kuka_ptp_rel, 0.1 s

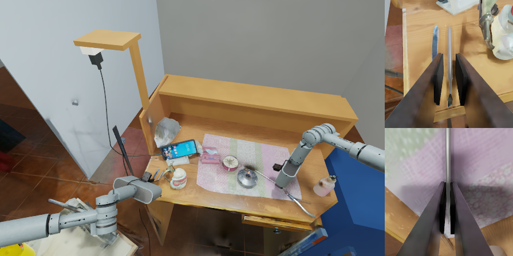R joints 9 60 7 -54 75 72 -23, 714 -391 12, 1 0 -100, 74 -67 0, 4. L joints 6 65 1 -89 -14 50 -67, 714 165 24, 60 -24 -76, -37 -93 0, 15. Base. Camera 301 0 757, 72 0 -69, 0 -100 0

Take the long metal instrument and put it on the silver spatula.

R: PTP_REL {A1 1.00, A2 -0.53, A3 0.06, A4 -1.33, A5 0.59, A6 0.94, A7 0.43}
R: GRIP(0.0)
L: PTP_REL {A1 0.00, A2 -1.92, A3 -0.65, A4 -4.74, A5 0.00, A6 2.99, A7 0.00}
L: GRIP(14.4)
